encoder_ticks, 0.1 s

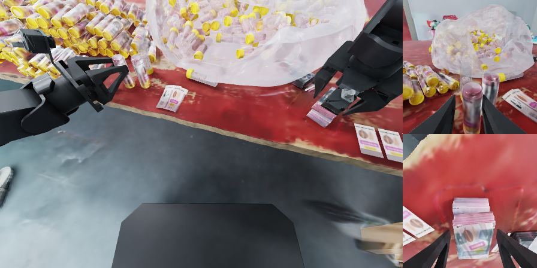R joints -110 50 112 -114 -70 69 67, 439 -237 31, 9 -10 -99, 74 68 0, 58. L joints 71 -74 -101 121 72 6 22, 516 200 49, 70 -71 1, -71 -70 1, 32. Torso joints 260. Base. Camera 219 25 274, 51 0 -86, 0 -100 1
801,2617,3317,754,1251,2836,2811,58,2856,1210,902,3422,2869,2114,2299,32,260,0,0,2048

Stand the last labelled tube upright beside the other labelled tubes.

781,2617,3323,754,1218,2848,2814,58,2874,1194,910,3439,2886,2103,2261,33,260,0,0,2048
